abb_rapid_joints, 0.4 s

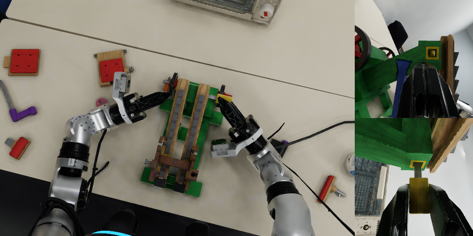R joints -65 -47 84 38 -36 -7 -65, 382 -83 121, 58 76 29, -50 5 87, 18. L joints -46 21 8 38 -65 53 -44, 375 39 99, 50 -83 23, -41 1 91, 0. Camera 143 -40 808, 25 6 -97, 23 -97 0
T_ROB_R: MoveAbsJ [-64.7,-47.0,84.5,38.2,-36.4,-6.8,-65.1], vmax, fine, tool0;
T_ROB_R: g_MoveTo 17.8;
T_ROB_L: MoveAbsJ [-46.1,21.1,8.2,38.4,-64.8,53.3,-44.1], vmax, fine, tool0;
T_ROB_L: g_MoveTo 0.0;

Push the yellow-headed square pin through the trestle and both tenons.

T_ROB_R: g_MoveTo 0.0;
T_ROB_L: MoveAbsJ [-47.0,20.5,7.6,37.8,-64.8,53.6,-44.5], vmax, fine, tool0;
